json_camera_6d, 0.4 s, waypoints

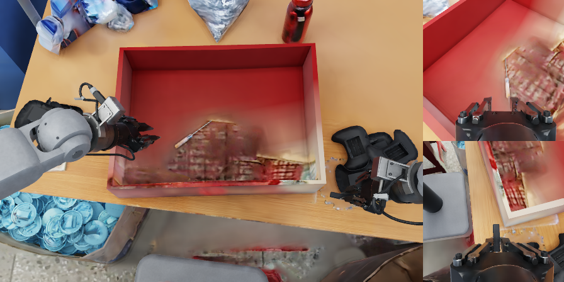R 305 128 998, -33 23 92, 24 -92 32, 11. L -143 -19 1075, 46 -2 89, 61 73 -30, 29. Camera 1135, 0 -33 -94
{"right": {"position": [0.305, 0.128, 0.998], "rotation": [-0.915, -0.320, -0.247, 0.236, -0.919, 0.316], "gripper": 0.011}, "left": {"position": [-0.143, -0.019, 1.075], "rotation": [0.644, -0.681, -0.350, 0.613, 0.732, -0.296], "gripper": 0.029}}

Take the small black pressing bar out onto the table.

{"right": {"position": [0.323, 0.150, 1.017], "rotation": [-0.923, -0.284, -0.259, 0.193, -0.925, 0.327], "gripper": 0.000}, "left": {"position": [-0.111, -0.006, 1.098], "rotation": [0.686, -0.664, -0.297, 0.608, 0.748, -0.268], "gripper": 0.028}}
